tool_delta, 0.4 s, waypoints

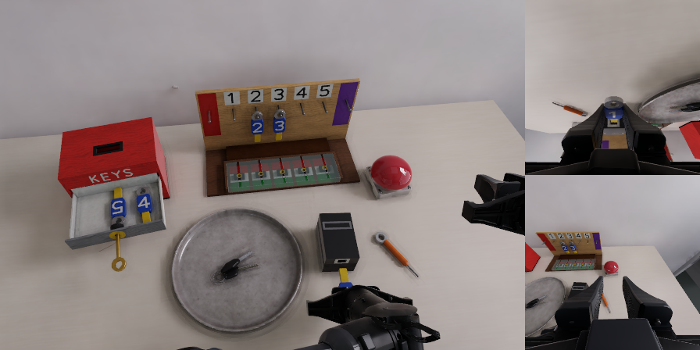R 315 390 288, -6 50 86, 100 1 7, 32. L 152 644 222, -2 86 50, -100 0 -3, 28. Camera 698, 0 79 61, 100 0 0

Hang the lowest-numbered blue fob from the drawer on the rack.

R500500500500500500501 L489500508500497500472
